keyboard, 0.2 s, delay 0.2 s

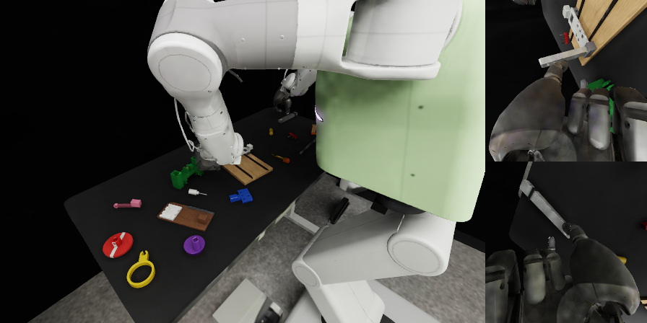R 238 502 1216, 38 85 35, 68 0 -73, 32, tips -47 -76 198, -44 -116 198, -24 -79 96, -4 -83 91, 16 -88 80. L -101 457 709, 31 56 77, -81 58 -9, 48, tips -48 67 199, -48 125 199, -25 76 99, -5 79 94, 14 82 85. Camera 564, 0 57 82, 100 0 0

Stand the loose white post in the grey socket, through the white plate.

R> d1 f4 w1 z2 L> x1
